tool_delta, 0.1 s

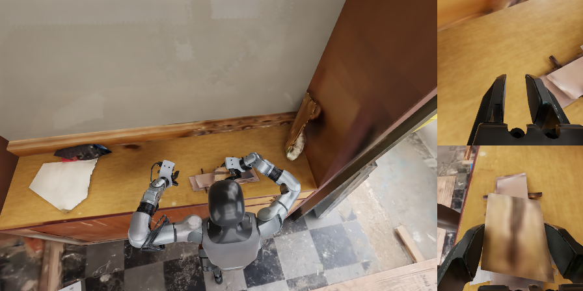R 3 1005 398, -78 61 -12, -15 0 99, 65. L -225 984 400, 27 65 71, 94 -1 -35, 22. Camera 1907, -2 88 48, 100 2 0

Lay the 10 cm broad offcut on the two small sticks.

R498502504501500498460 L500494494500499502501
